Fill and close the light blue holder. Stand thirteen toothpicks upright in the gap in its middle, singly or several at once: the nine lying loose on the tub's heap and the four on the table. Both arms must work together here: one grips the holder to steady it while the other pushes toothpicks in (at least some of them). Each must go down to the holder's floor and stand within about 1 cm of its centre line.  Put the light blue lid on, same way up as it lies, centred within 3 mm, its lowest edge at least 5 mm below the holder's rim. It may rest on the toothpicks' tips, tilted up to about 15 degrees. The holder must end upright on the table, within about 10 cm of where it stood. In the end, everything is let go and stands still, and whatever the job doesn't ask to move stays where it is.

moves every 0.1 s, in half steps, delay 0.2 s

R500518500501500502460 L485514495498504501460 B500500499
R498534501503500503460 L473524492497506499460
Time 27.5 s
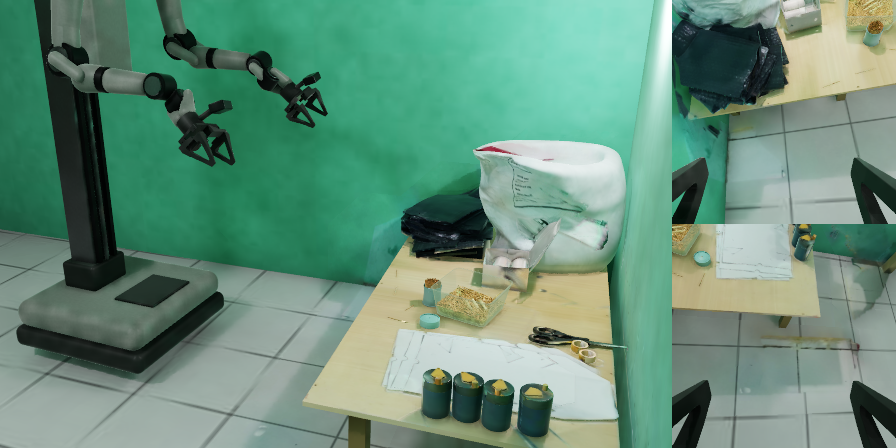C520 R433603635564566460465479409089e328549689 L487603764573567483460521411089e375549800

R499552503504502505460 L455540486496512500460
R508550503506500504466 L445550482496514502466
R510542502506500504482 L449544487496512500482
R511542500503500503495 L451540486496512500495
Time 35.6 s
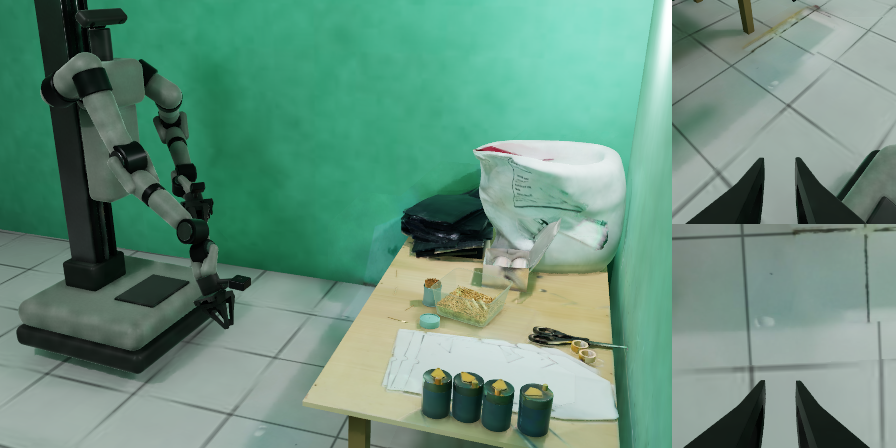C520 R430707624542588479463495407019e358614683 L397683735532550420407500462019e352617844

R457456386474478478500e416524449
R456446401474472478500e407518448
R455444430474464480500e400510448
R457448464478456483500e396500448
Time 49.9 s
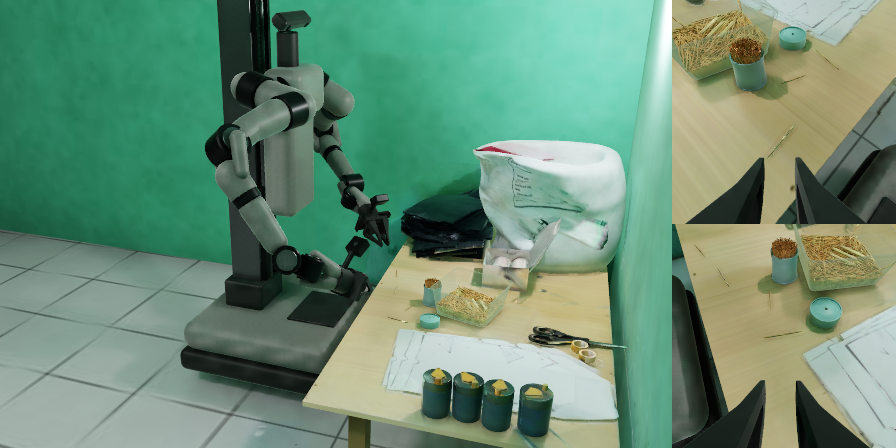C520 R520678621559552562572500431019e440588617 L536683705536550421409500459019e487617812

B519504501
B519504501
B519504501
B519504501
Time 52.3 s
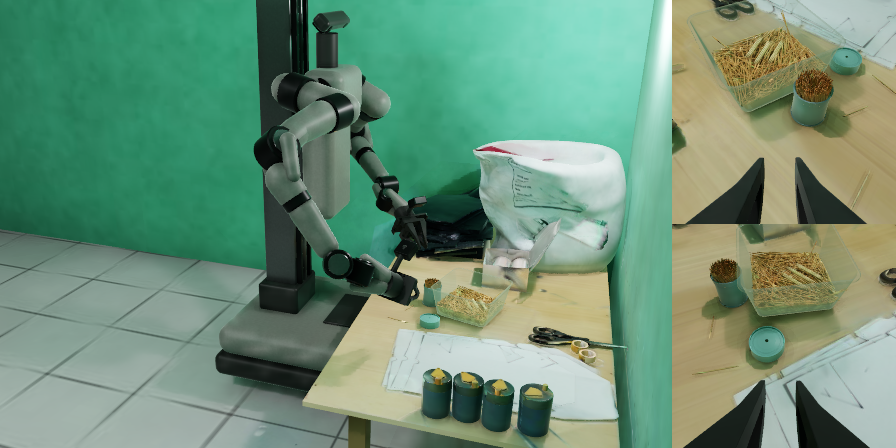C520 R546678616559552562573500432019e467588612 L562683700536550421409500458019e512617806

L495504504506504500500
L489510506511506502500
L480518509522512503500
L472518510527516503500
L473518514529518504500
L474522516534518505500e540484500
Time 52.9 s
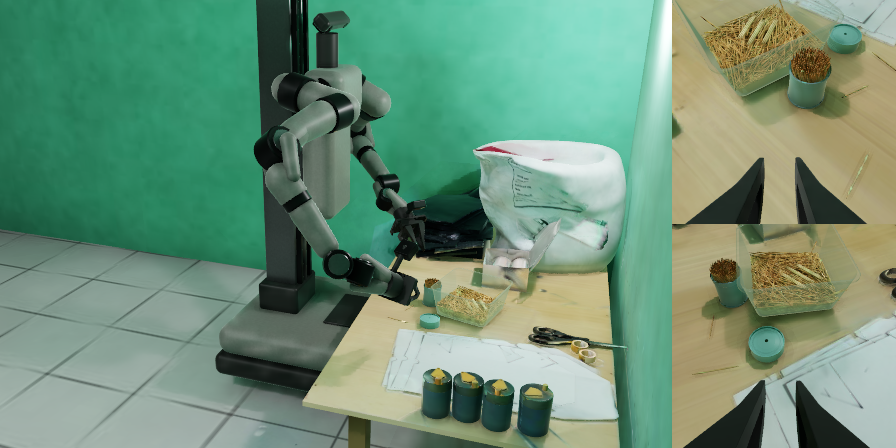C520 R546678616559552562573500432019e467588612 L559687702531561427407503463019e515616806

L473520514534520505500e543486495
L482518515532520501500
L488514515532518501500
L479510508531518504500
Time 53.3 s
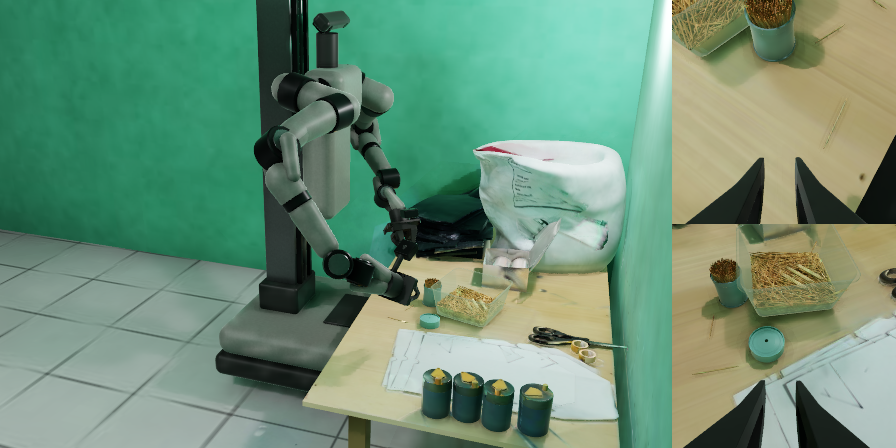C520 R546678616559552562573500432019e467588612 L553693707519579441403507478019e521615805

L485504501529518504500e545502473
L492504503531516504500e554500468
L503506509532516501500
L502502506532518501500
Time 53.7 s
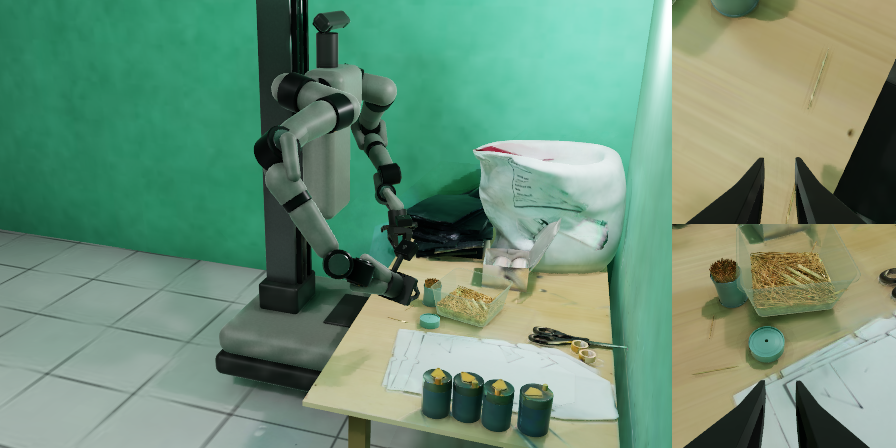C520 R547678616559552562573500432019e467588612 L547695708508591459400505492019e528615801

L497500503531518504500
L498500501531518504500
L503504503530516500500
L503506501528516501500
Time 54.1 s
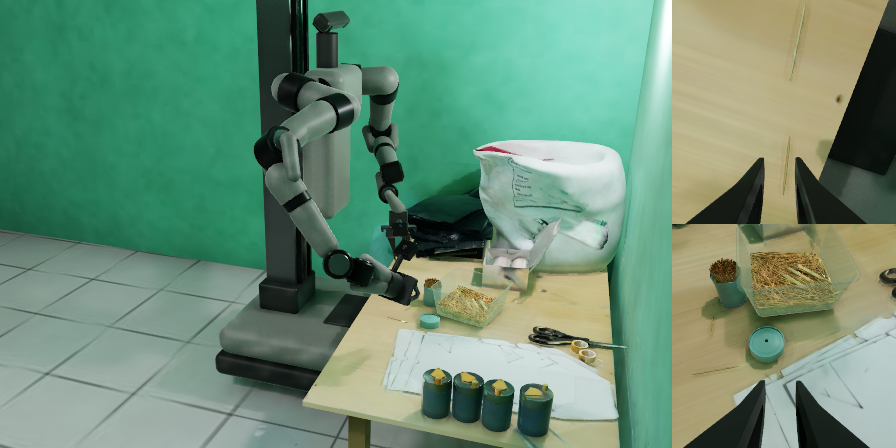C520 R546678616559552562573500432019e467588612 L545697711501598481400502506019e537617792

L504512499517510500500e537498457
L509512495506504500500
L504514499
L497514499503502501500
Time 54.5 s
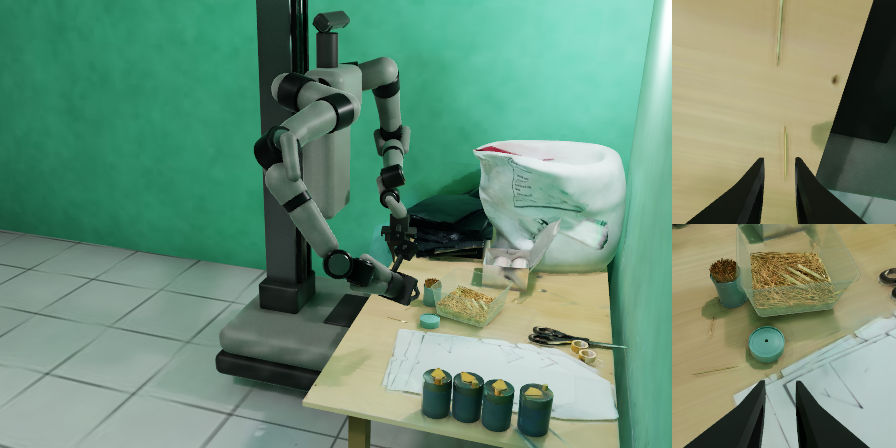C520 R546678616559552562573500432019e467588612 L546699711500600495401500514019e544617784

L495516498
L495514498
L495510498
L495506498
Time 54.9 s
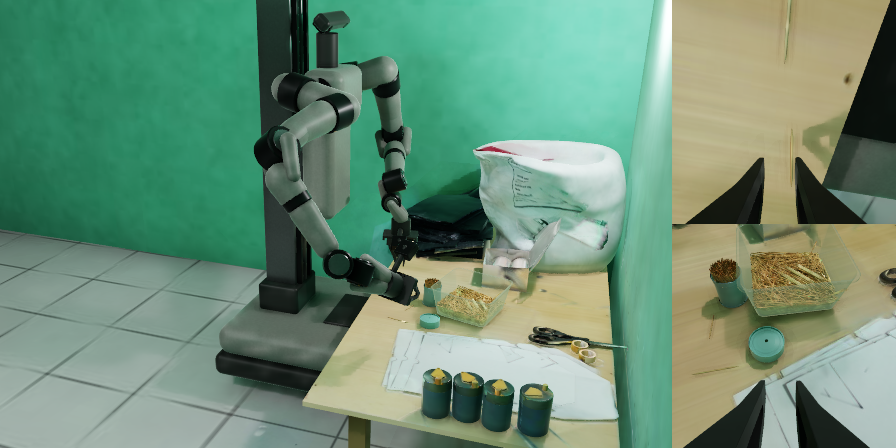C520 R546678616559552562573500432019e467588612 L547702711500600496401500514019e545617782

L497502497
L497502497
hold
hold
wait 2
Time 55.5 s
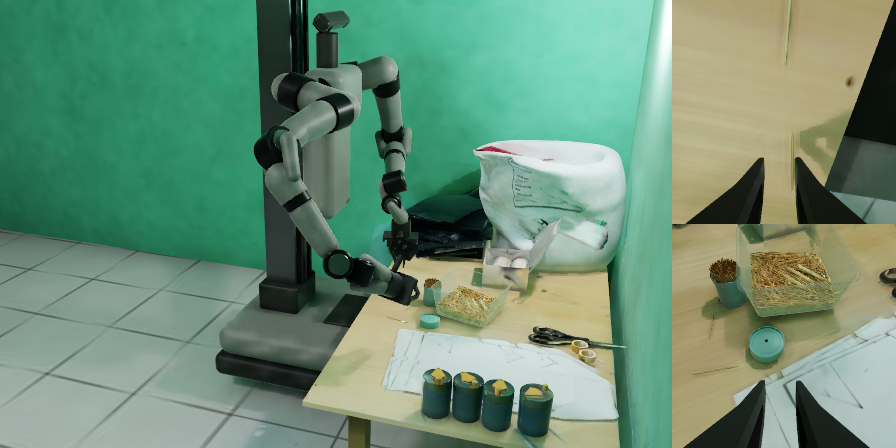C520 R546678616559552562573500432019e467588612 L546702711499600496401500514019e545618782

L494504502
L489506506
L486514509502498499500
L489520510
L495524510
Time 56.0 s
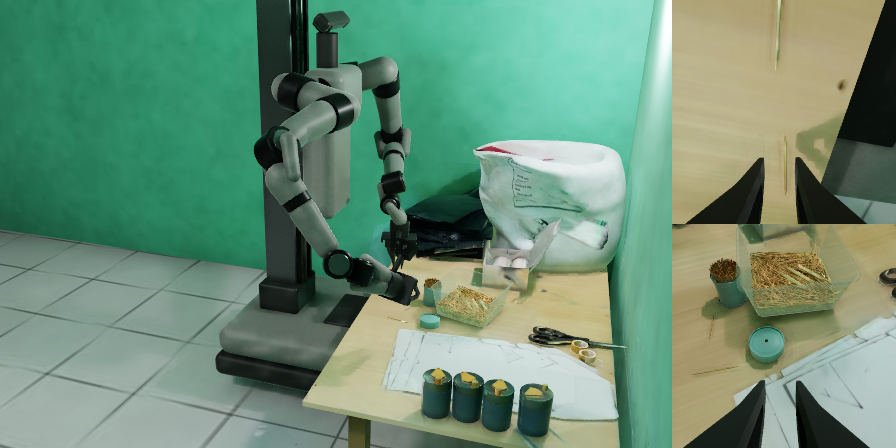C520 R546678616559552562573500432019e467588612 L544704711498600496401499514019e544619782

L503520501
L506518498
L506508498
L506504498
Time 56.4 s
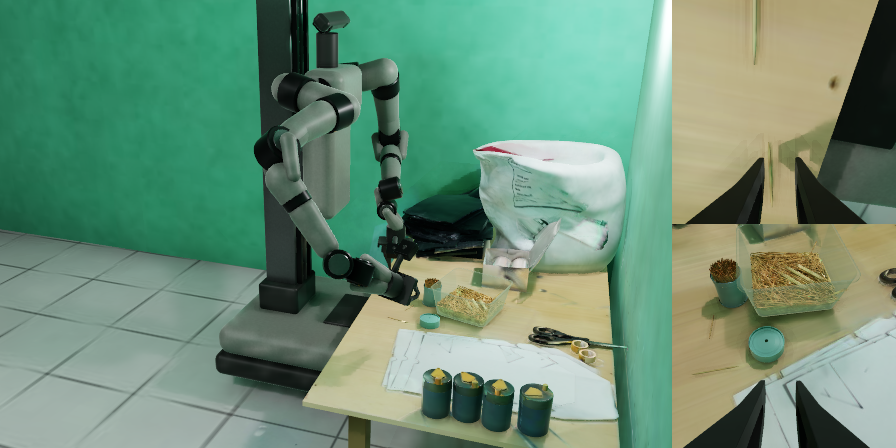C520 R546678616559552562573500432019e467588612 L542709712498600497401498514019e542620782

L508506499
L508510499
L506510500
L504510499
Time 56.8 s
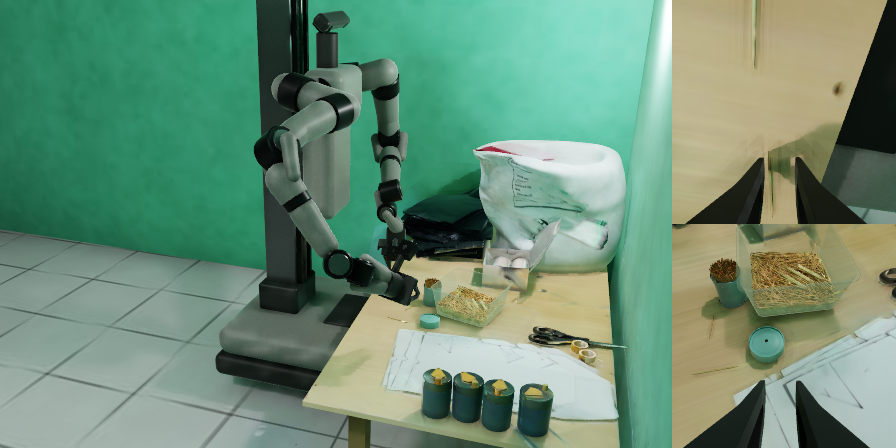C520 R546678616559552562573500432019e467588612 L543710712498600497401499514019e542621782

L506510498e508498493
L506506500e509496495
L506504500
L506504500
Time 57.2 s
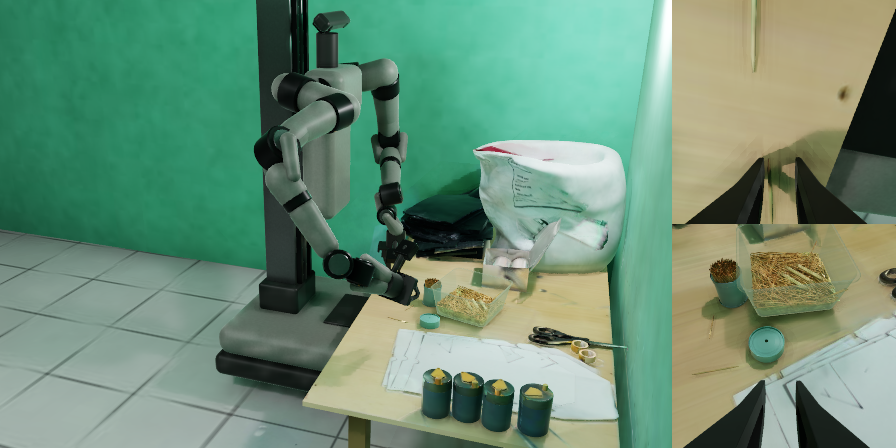C520 R547678616558552562573500432019e467588612 L543711712498600497401498513019e542621781

L506504500
L506504500
L506504500
L506504500
L506504500
L506504500
L506504500
L506504500
L506504500
L506504500
L506504500499500498495
L506504500499500498495
L505500502499500498492
L508498504501500496494
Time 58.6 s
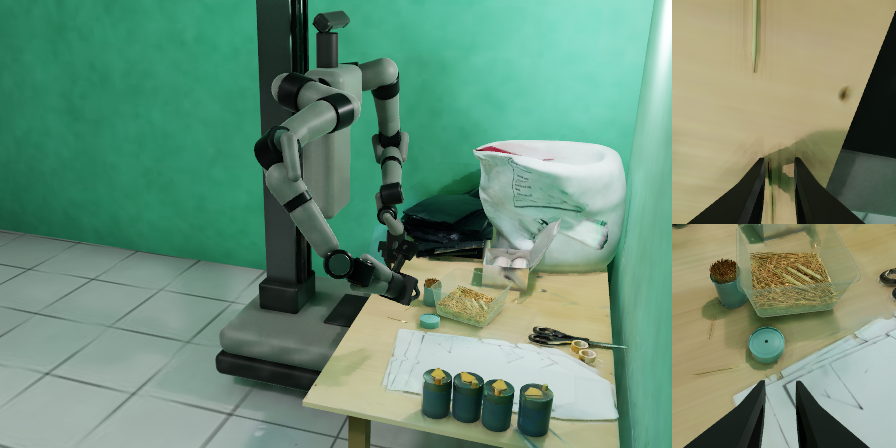C520 R547678616558552562573500432019e467588612 L543711712498600496401498513014e543621781

L506498504501500497495
L504498505501500497495
L504498505501498497495
L506498504
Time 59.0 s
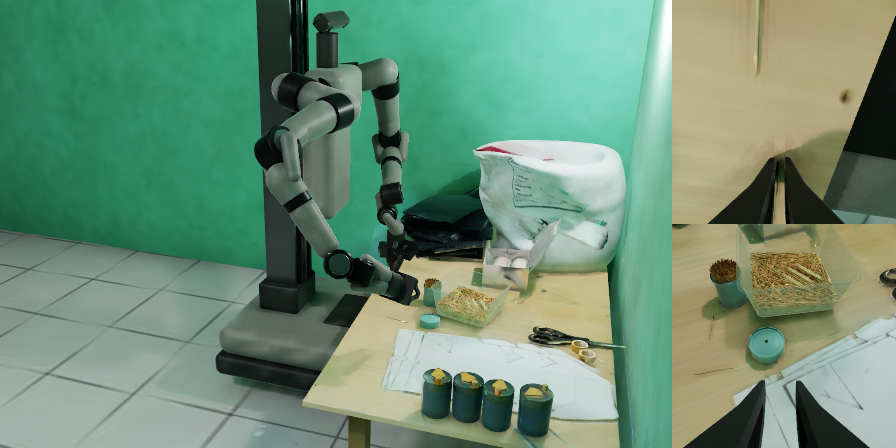C520 R547678616558552562573500432019e467588612 L543711712498600496401499514001e542621781

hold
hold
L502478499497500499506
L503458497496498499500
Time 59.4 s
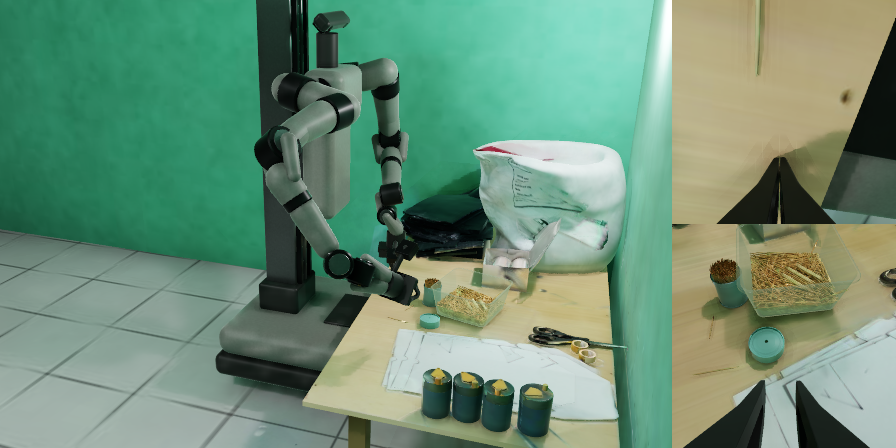C520 R547678616558552562573500432019e467588612 L543711712499600496401499513001e542620782

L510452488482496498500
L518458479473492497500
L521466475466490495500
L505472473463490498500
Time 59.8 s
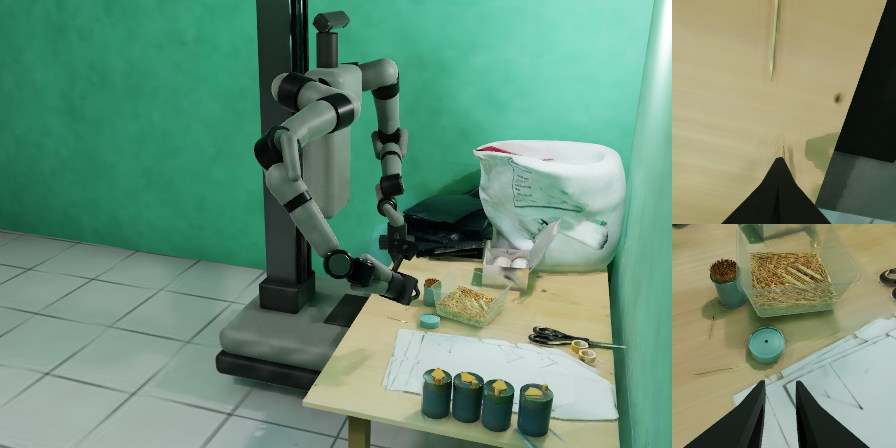C520 R547678616558552562573500432019e467588612 L546703708502599485401504510000e541618786

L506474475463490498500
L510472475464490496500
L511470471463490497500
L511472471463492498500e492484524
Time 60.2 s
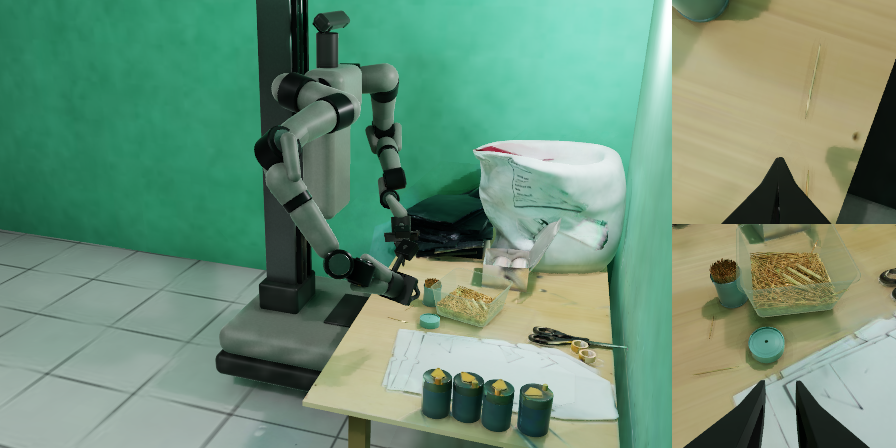C520 R547678616558552562573500432019e467588612 L549697701508591459400509501000e537615794

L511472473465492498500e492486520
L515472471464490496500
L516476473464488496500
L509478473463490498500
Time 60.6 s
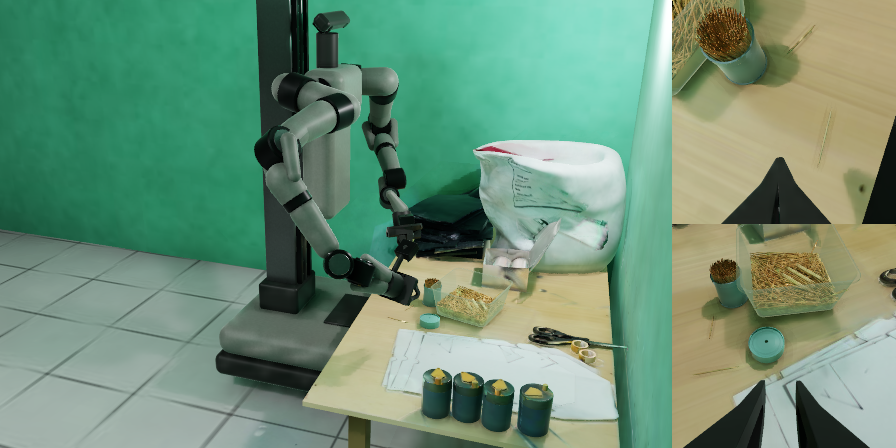C520 R547678616558552562573500432019e467588612 L553690694514575436401511492000e534614799

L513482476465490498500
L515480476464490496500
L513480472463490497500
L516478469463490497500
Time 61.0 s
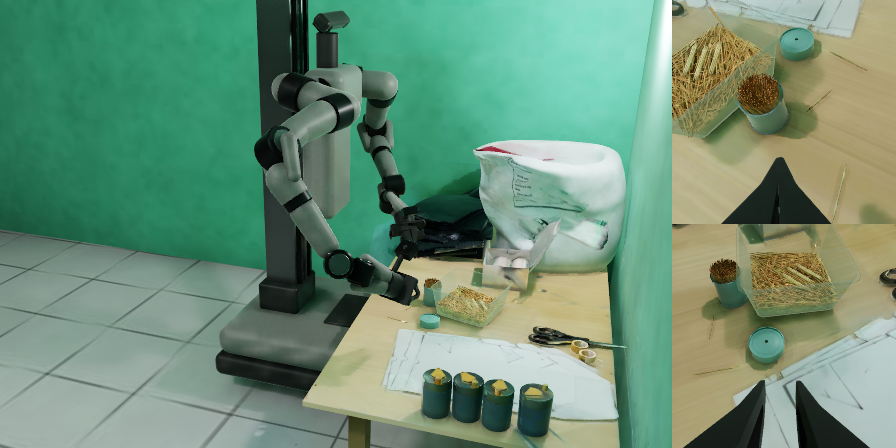C520 R547678616558552562573500432019e467588612 L556685688521555419402511482000e530616799

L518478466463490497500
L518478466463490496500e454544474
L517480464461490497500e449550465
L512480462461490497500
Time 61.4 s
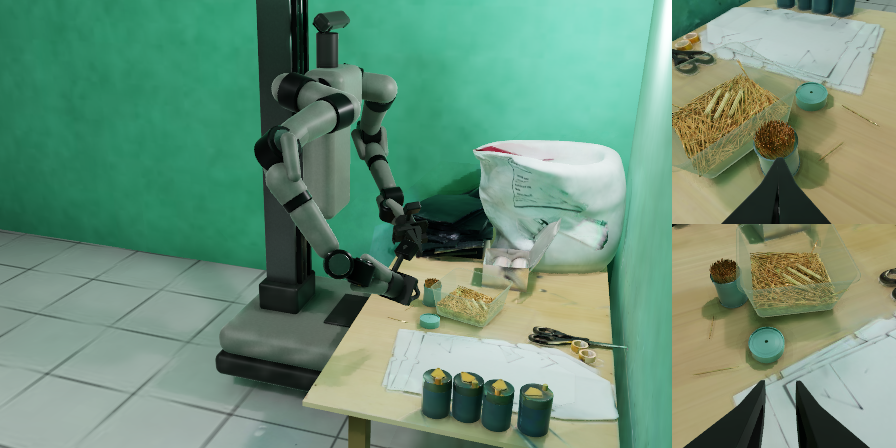C520 R547678616558552562573500432019e467588612 L561680682529532410404508472000e524622796

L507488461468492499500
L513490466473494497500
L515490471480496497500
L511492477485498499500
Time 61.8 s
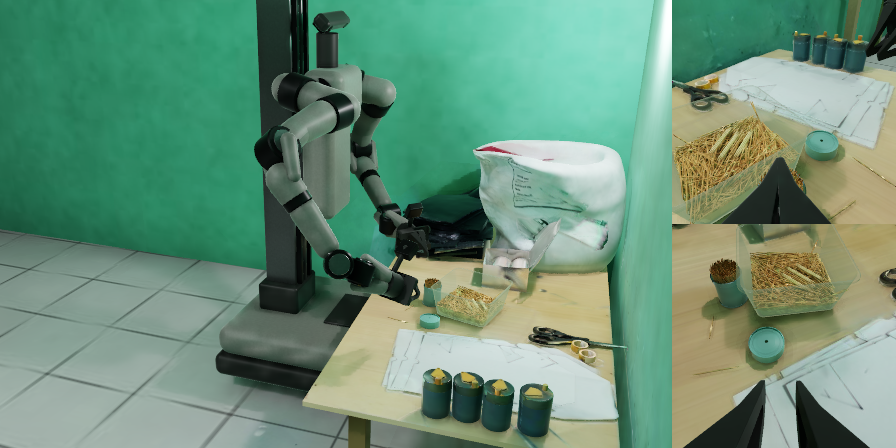C520 R547678616558552562573500432019e467588612 L563678676535509407406503465000e517630789

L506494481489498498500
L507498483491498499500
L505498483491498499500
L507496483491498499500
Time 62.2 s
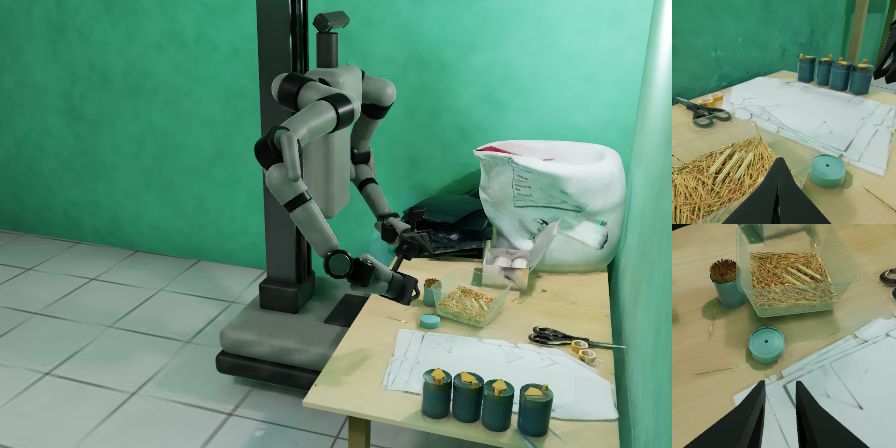C520 R547678616558552562573500432019e467588612 L565678672537502407407501463000e515634783

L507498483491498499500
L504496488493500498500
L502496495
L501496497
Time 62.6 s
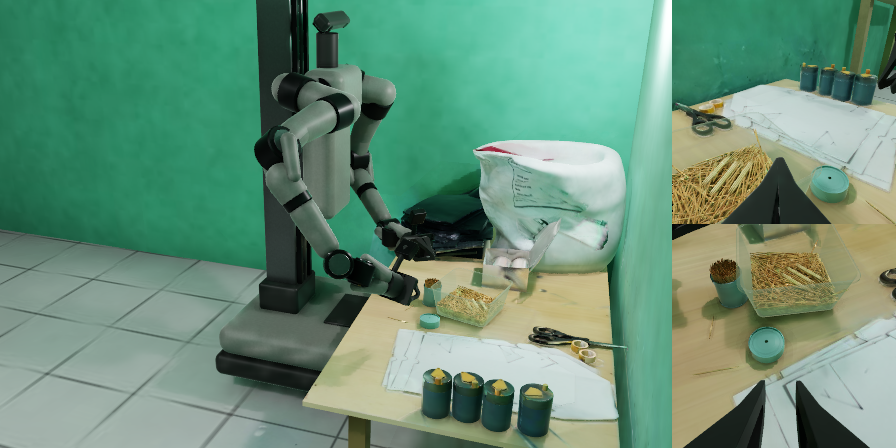C520 R547678616558552562573500432019e467588612 L566678669538497408408499462000e514636779

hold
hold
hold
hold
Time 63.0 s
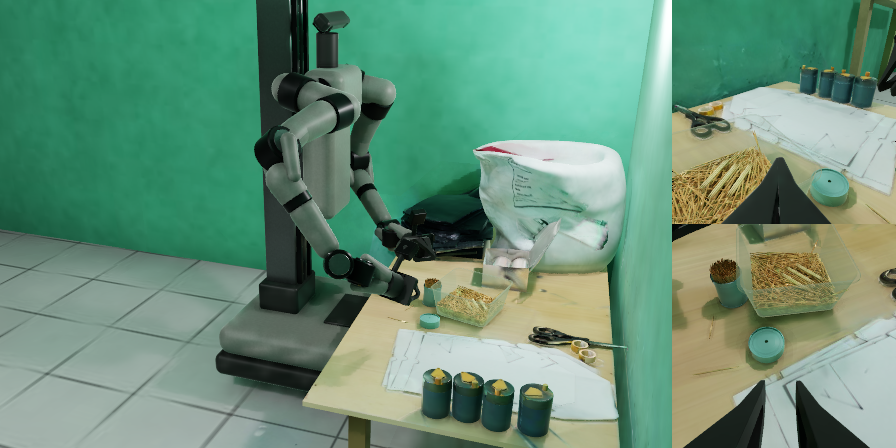C520 R547678616558552562573500432019e467588612 L566677669538496408408499462000e514636778

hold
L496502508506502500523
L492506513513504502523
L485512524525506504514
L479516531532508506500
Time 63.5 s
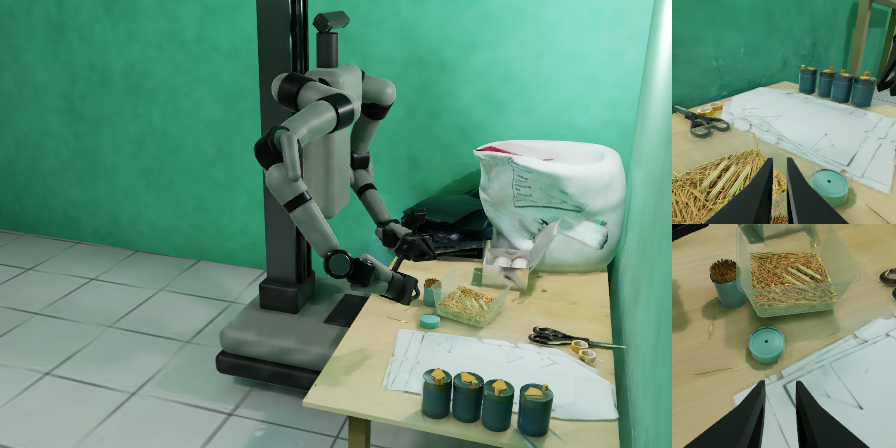C520 R547678616558552562573500432019e467588612 L566678670537499407407501463021e515635781

L479516535534510505500
L480518539536510504500
L479518542538508505500
L478516540538508505500
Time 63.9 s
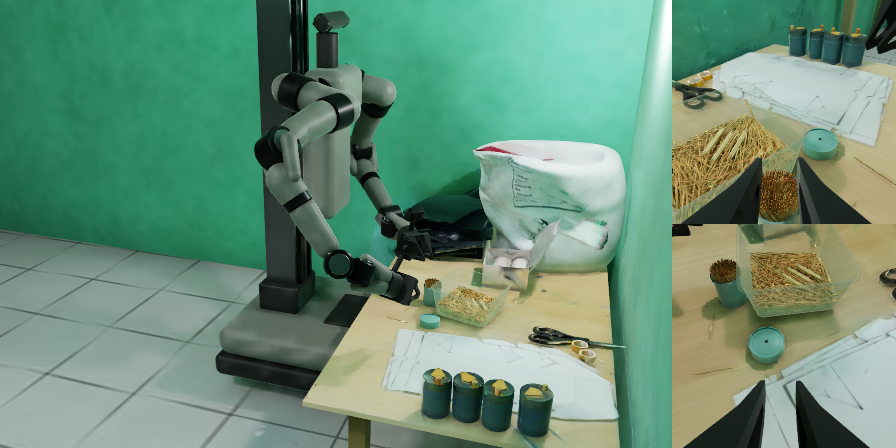C520 R547678616558552562573500432019e467588612 L561681676530522407405506470022e519629790

L480516539536510506500
L481516541536510506500
L481516541538508505500e516470526
L478514540536508506500e516474520
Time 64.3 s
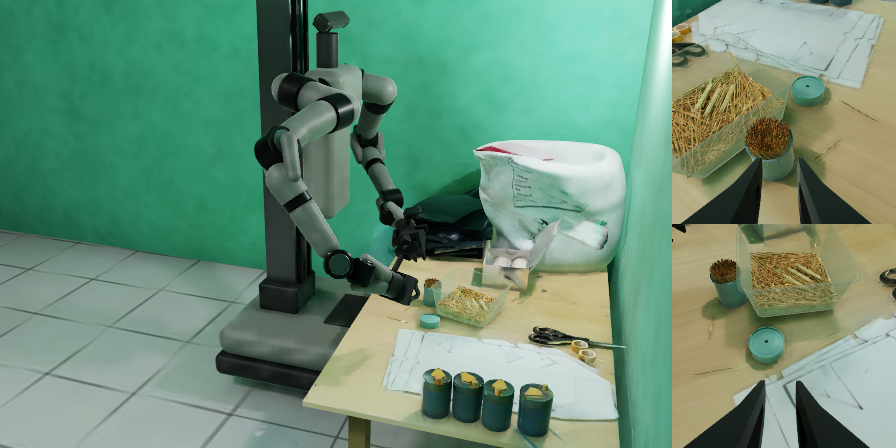C520 R547678616558552562573500432019e467588612 L557685683523547415403509479022e524622797

L476514539536510506500
L474516541538512505500
L480510539536510504500
L479510537536510504500
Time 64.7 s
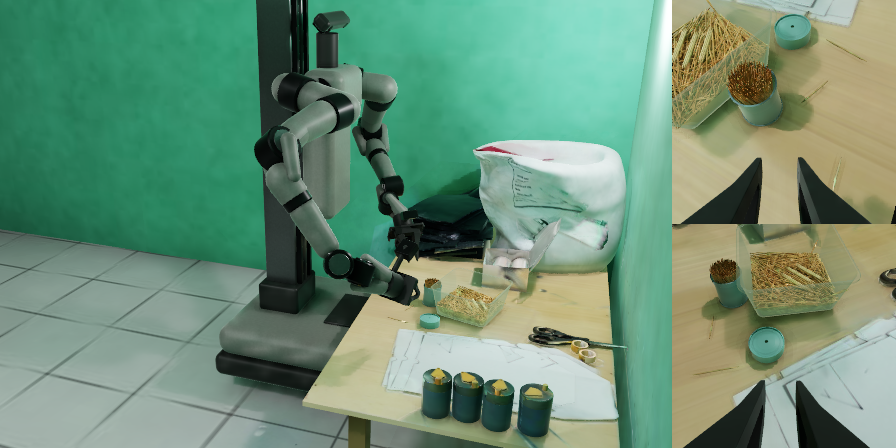C520 R547678616558552562573500432019e467588612 L553689692515571431401509488022e529617799

L478514538536510506500
L481510537536510506500e538486486
L482506534536510504500e539488479
L486506531535510502500
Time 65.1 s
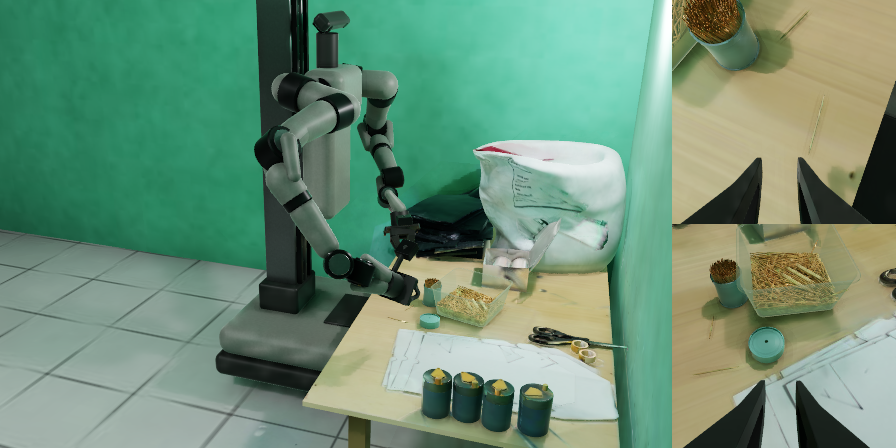C520 R547678616558552562573500432019e467588612 L548693700508586449400507497022e533615798

L486514537536510504500
L479514535536510506500
L486516531534508505500
L489516521527508503500
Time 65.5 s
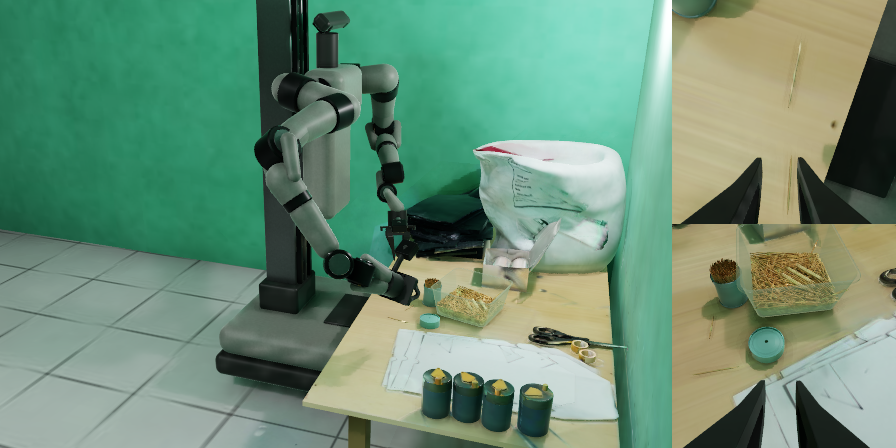C520 R547678616558552562573500432019e467588612 L544695707502596472400503505022e539615793

L493512515520506501500
L495512510511504500500
L498514505506502500500
L496516506e510498488
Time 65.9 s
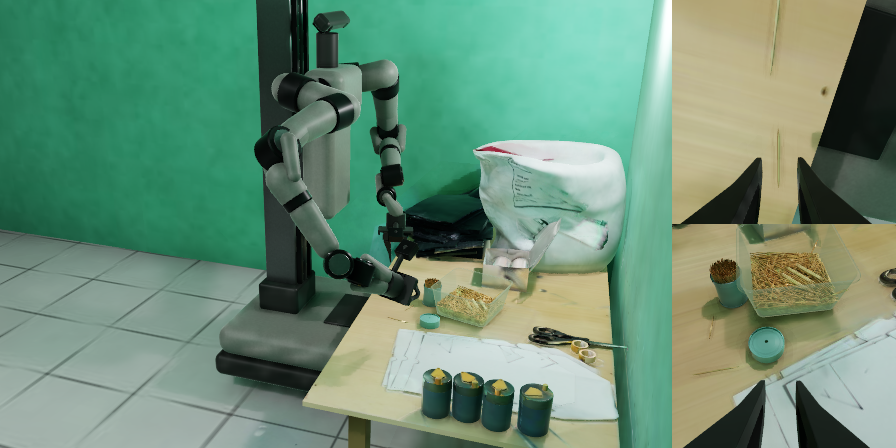C520 R547678616558552562573500432019e467588612 L543699710499599486400501509022e542616788

L494514502503502501500e512498487
L497512499503502501500
L499512498
L496508499
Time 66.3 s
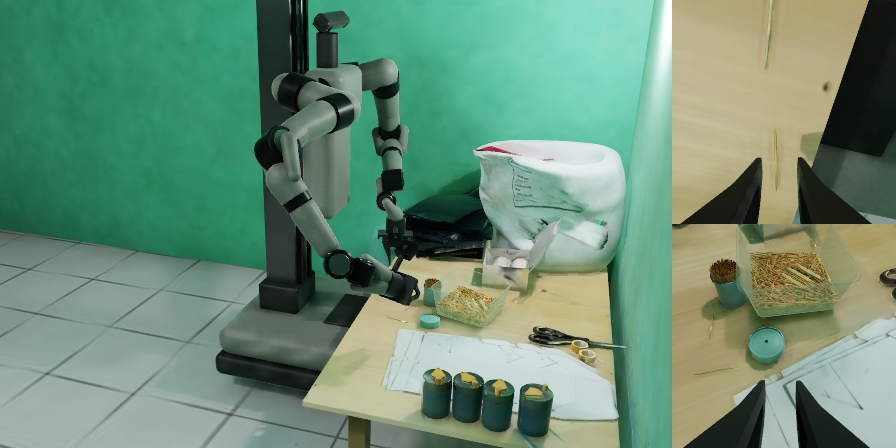C520 R547678616558552562573500432019e467588612 L543702711499599489400500510022e543617787

L494504502
L494502500
L494500500
L494500500
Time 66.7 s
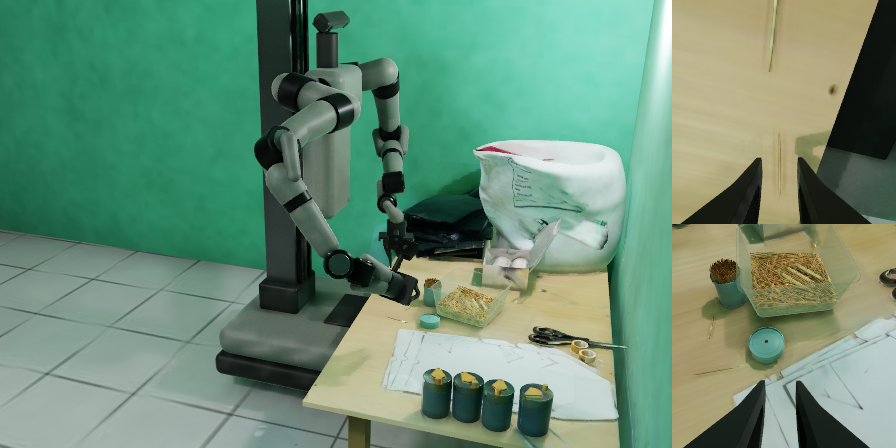C520 R547678616558552562573500432019e467588612 L543703711499599489400500510022e543617786

L494500500
L494500500
L496500499
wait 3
L505512509502498499500
L507522514
L509520514
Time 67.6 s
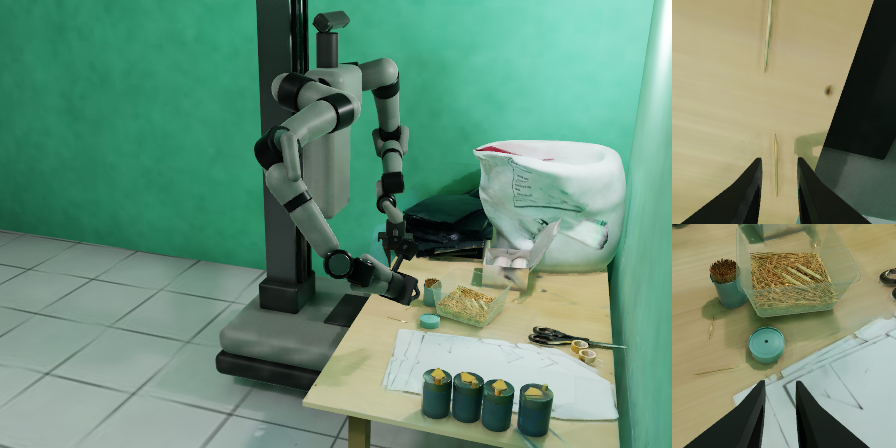C520 R547678616558552562573500432019e467588612 L543705712499599489401500510022e543617786

L507518508
L506518506
L504518505
L504510499
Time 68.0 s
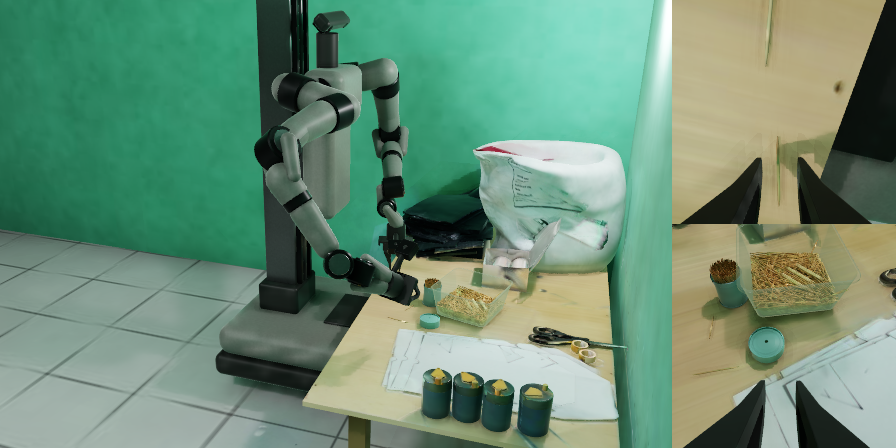C520 R547678616558552562573500432019e467588612 L543708713499599490400500510022e543617786

L505508496
L506508498
L504510501
L504510499
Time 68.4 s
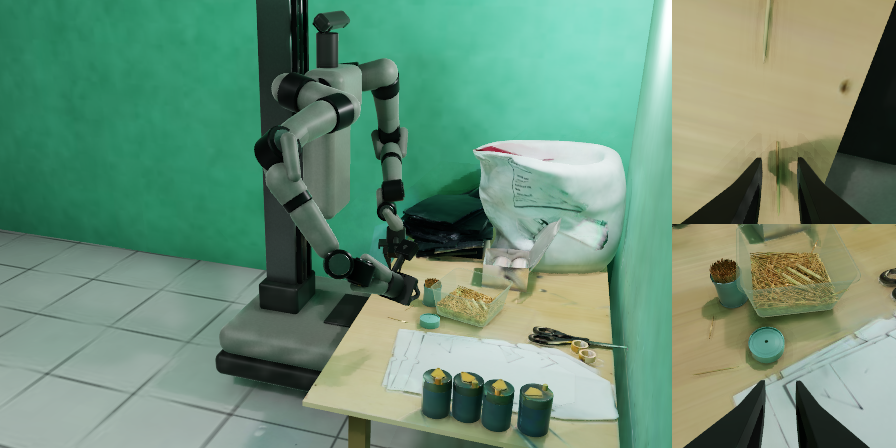C520 R547678616558552562573500432019e467588612 L543710713499599490400500510022e542618785

L504508499
L504508499
L504506499
L504506501
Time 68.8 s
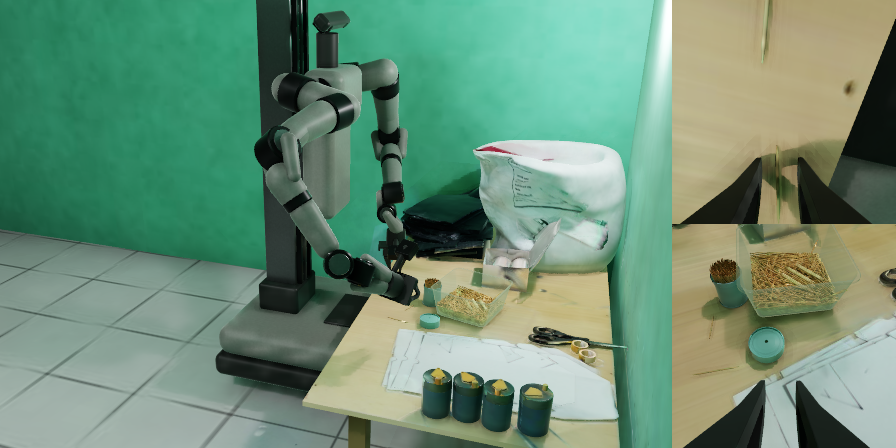C520 R547678616558552562573500432019e467588612 L543711713499599490400500510022e542618785

L504506501
L504506501
L504506499
L504506499
L504506499
L504506499
L504506501
L504506499
L504506499
L504506499
L504506501
L504506501500498500495
L504506499500498500495
L504502501500498500492
L509500501500496500492
L509500501499498498493
L511500502499498498495
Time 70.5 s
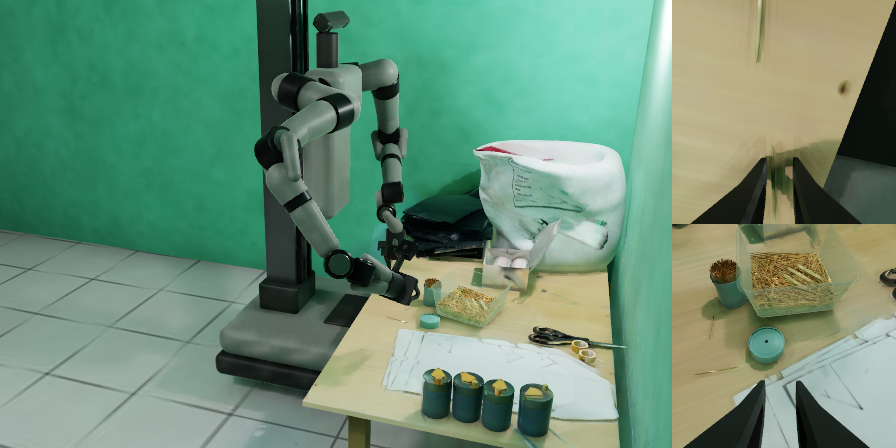C520 R547678616558552562573500432019e467588612 L542711713497599490401498510012e542618785

L511500502499498498495
L515500501501498496495
L517498500
L522498501500498494500
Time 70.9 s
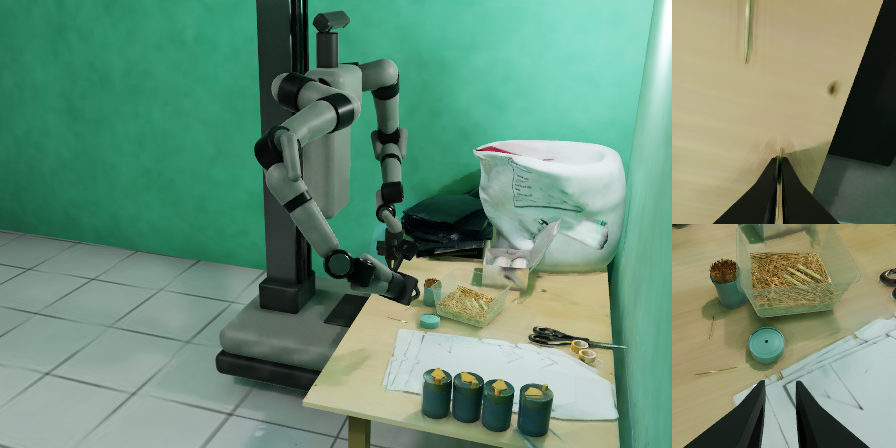C520 R547678616558552562573500432019e467588612 L541711713496599490401497510001e542618785

L518498502
L516498503
L517478500498498494500
L518458498496496495500
L518448485483494495500
L526456484474492492500
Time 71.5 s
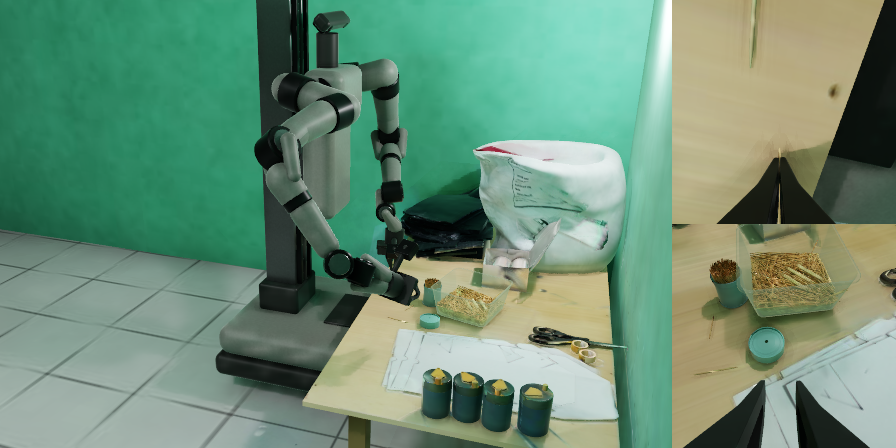C520 R547678616558552562573500432019e467588612 L543706711498599485400500509001e541617788

L523464481466490493500
L511472479465490498500
L513474478466490495500
L516472475466488495500
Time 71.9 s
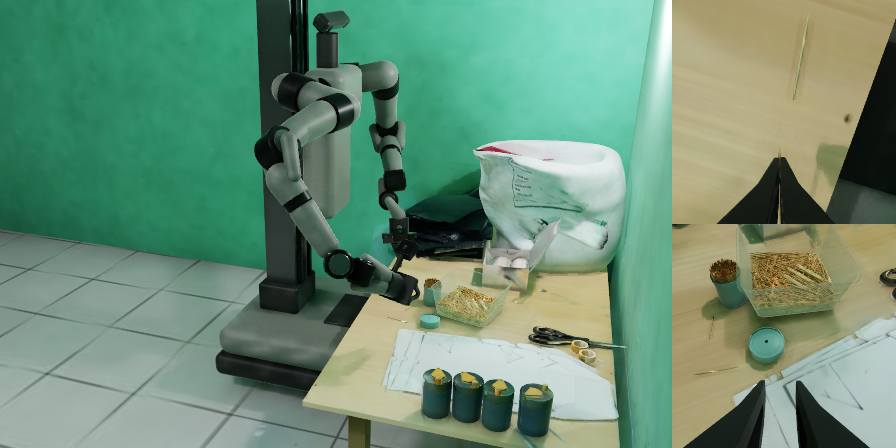C520 R547678616558552562573500432019e467588612 L547699704505592461400506502000e539613794

L514470474464488496500
L516470475464490494500
L515472476464490496500
L516472475464490496500
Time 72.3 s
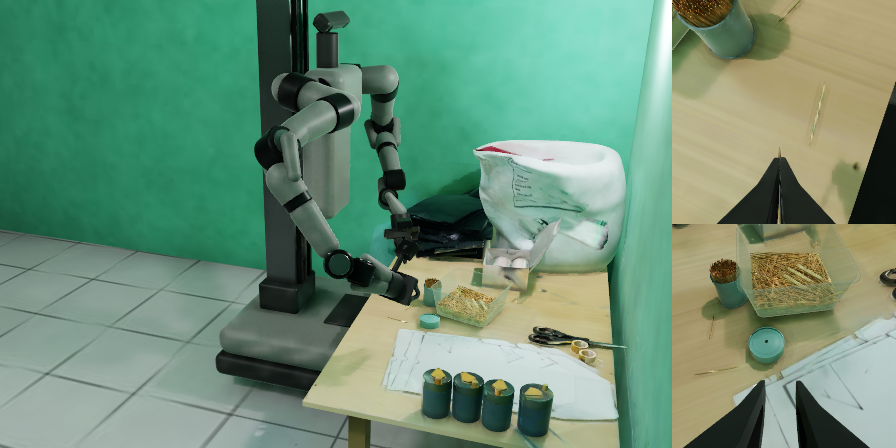C520 R547678616558552562573500432019e467588612 L550693698511580441401509494000e536612799

L518474474464490496500
L519482481466490495500
L519482481466488495500
L517480477466488495500
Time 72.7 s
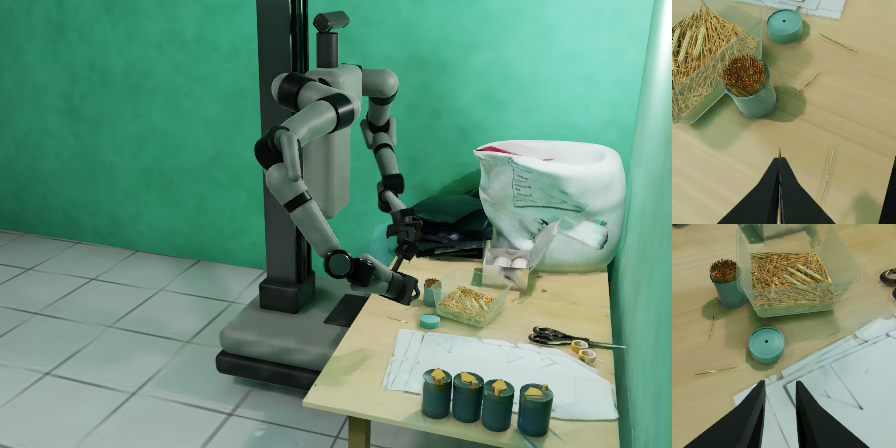C520 R547678616558552562573500432019e467588612 L554686690518557420402510485000e532614800

L518478472464490496500e458538490
L520476467464490494500e452544483
L514484467464490496500
L507486468463490498500
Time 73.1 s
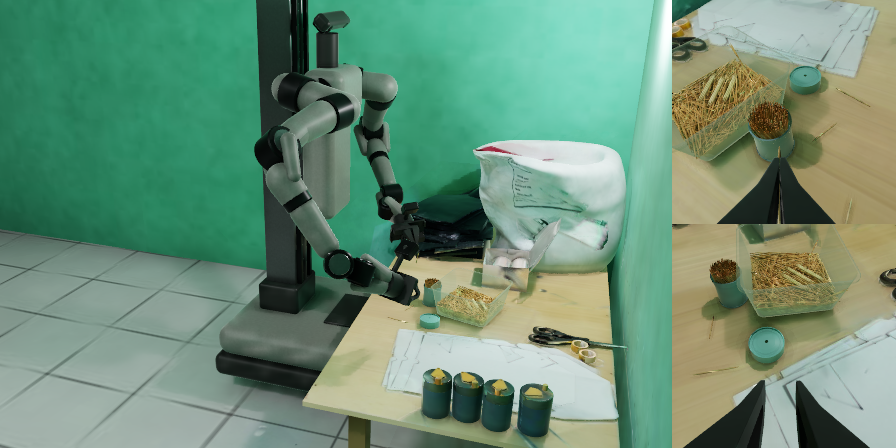C520 R547678616558552562573500432019e467588612 L559681686526537411404510476000e526619798

L518482468462490495500
L522480467464490494500
L518488466469492496500
L516492467475494496500e469538450
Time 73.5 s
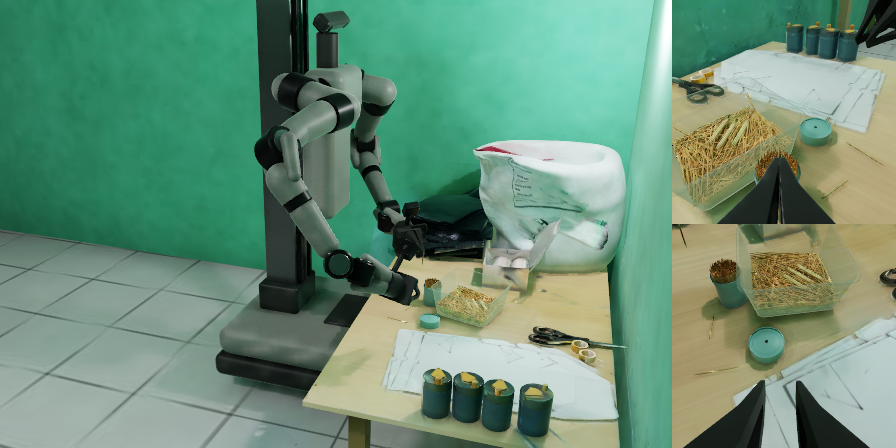C520 R547678616558552562573500432019e467588612 L561678679533511406405504468001e519628791

L516494473482494496500e475530456
L512494481487494498500
L507498485491496499500
L511500490493498498500
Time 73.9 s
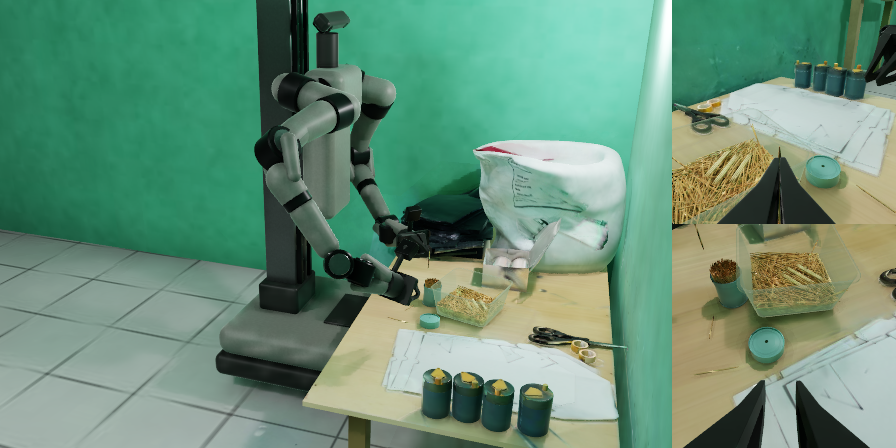C520 R547678616558552562573500432019e467588612 L563677673536497407407501464000e515634783

L511500490493498498500
L513500489493498498500
L514498486493496498500
L510498492
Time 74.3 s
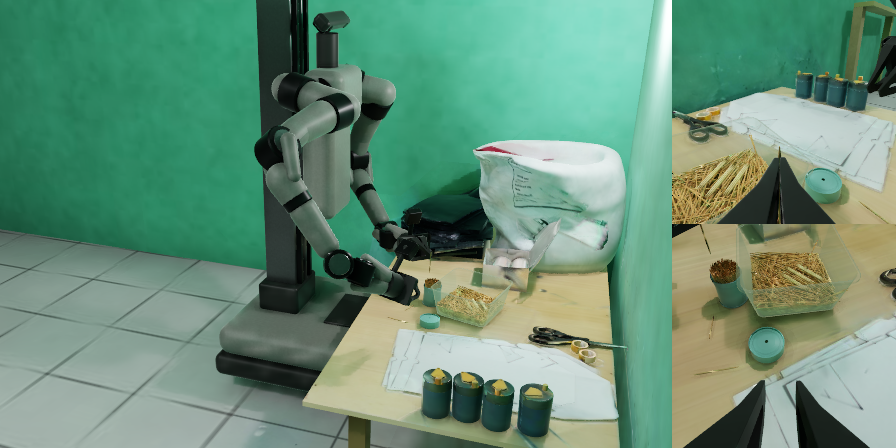C520 R547678616558552562573500432019e467588612 L564677670537491408407500463000e514637778

L508498499
L506500504
L506500504
L506500504
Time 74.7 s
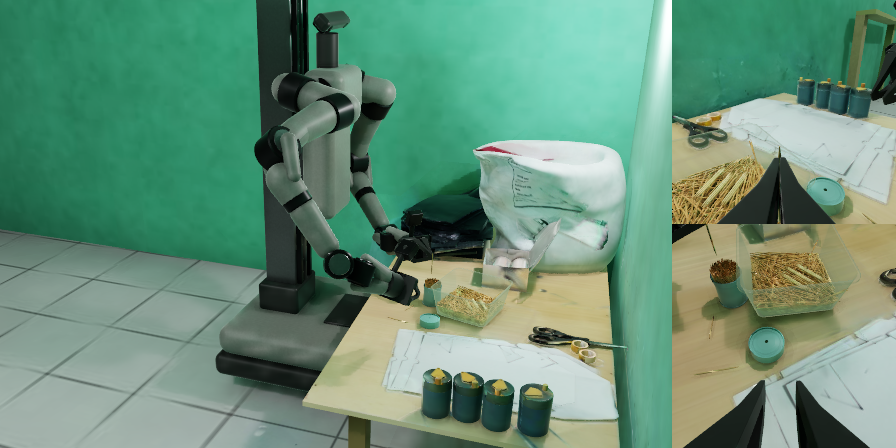C520 R547678616558552562573500432019e467588612 L564677669538490408408500462001e514637776

L506500504
L503500503
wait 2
L502506499
L502514499
L499526498
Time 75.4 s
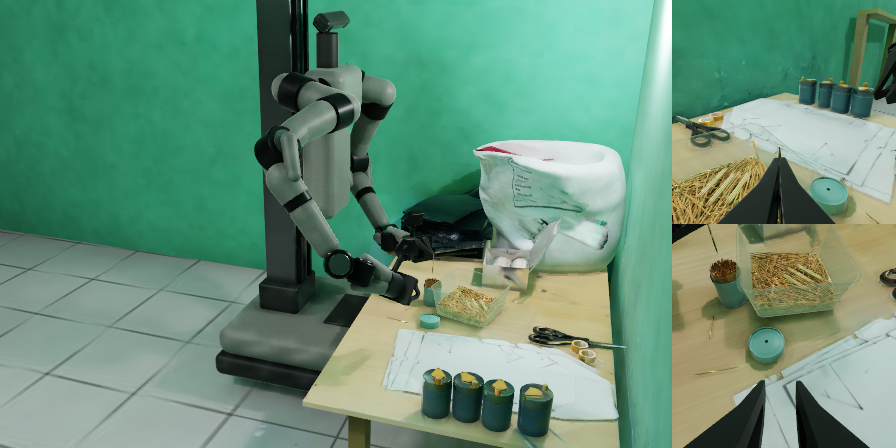C520 R547678616558552562573500432019e467588612 L565677670538490408408500462000e514638775

L499526496
L501528496
L501526496
L501518496
